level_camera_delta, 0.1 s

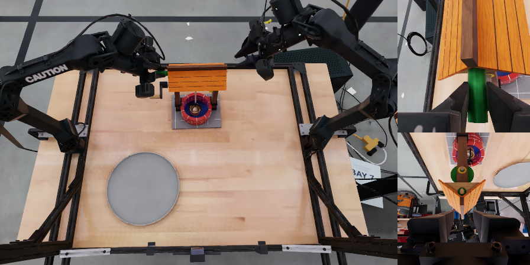R 133 619 475, -76 64 -4, 5 0 -100, 32. L -109 676 466, 62 74 26, 4 30 -95, 16. Camera 933, 2 93 36, 100 -2 0

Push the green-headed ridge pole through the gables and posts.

R500500500500500500501 L500500500500500500520
